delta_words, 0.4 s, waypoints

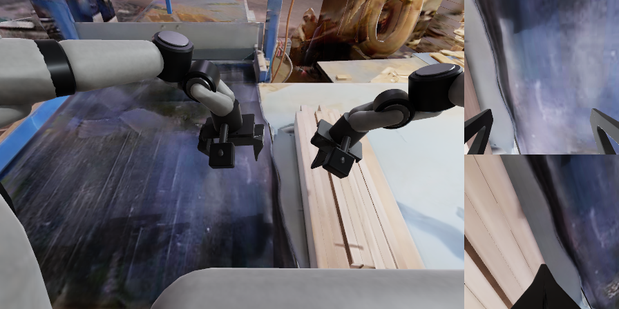R 194 397 360, -35 93 3, -85 -33 41, 0. L 10 374 362, 18 98 -2, -98 18 11, 89. Base. Camera 504, 0 71 70, 100 0 0

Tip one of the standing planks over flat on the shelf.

R right 3 down 2 near 2 tipaway 0 L right 0 tipaway 0 B500500500
